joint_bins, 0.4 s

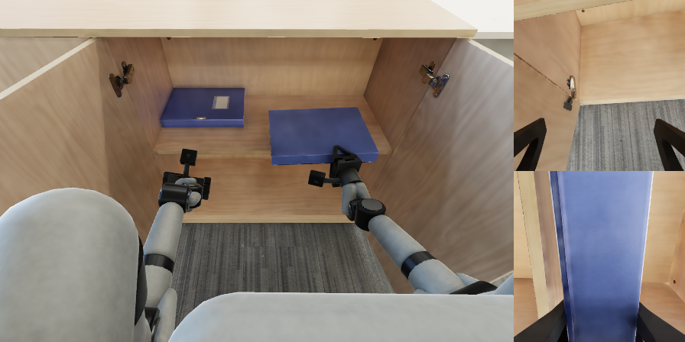R joints -1 19 -17 -80 -73 5 19, 632 -177 -328, 99 14 -1, 1 4 100, 37. L joints 7 14 1 -98 1 40 -1, 584 279 -420, 73 11 -67, -1 -98 -18, 89. Torso joints 381. Base. Camera 67 61 208, 67 0 -74, 1 -100 0

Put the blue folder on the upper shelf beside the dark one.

113 55 211 180 48 68 128 67 129 132 128 106 132 148 128 252 106 128 128 128
